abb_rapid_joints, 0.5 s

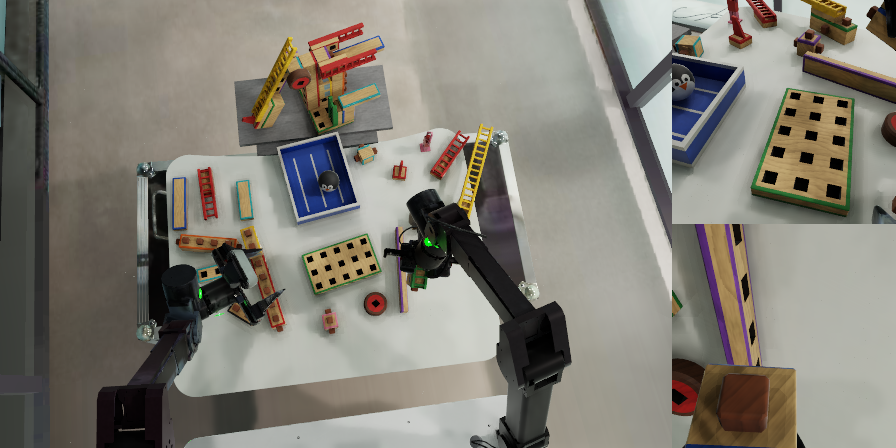R joints 13 118 90 -65 -9 29, 353 -176 98, -13 12 -98, -24 -97 -9, 31. L joints -4 106 45 24 56 32, 387 129 133, 38 -86 -34, -91 -40 1, 93. Camera 150 25 1200, 29 -4 -96, -13 -99 0
T_ROB_R: MoveAbsJ [13.2,118.1,90.0,-65.4,-8.9,28.8], vmax, fine, tool0;
T_ROB_R: g_MoveTo 31.3;
T_ROB_L: MoveAbsJ [-3.9,105.6,45.0,23.8,56.2,32.4], vmax, fine, tool0;
T_ROB_L: g_MoveTo 93.1;

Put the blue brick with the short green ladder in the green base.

T_ROB_R: MoveAbsJ [20.4,102.9,69.1,-15.5,6.7,15.7], vmax, fine, tool0;
T_ROB_R: g_MoveTo 15.7;
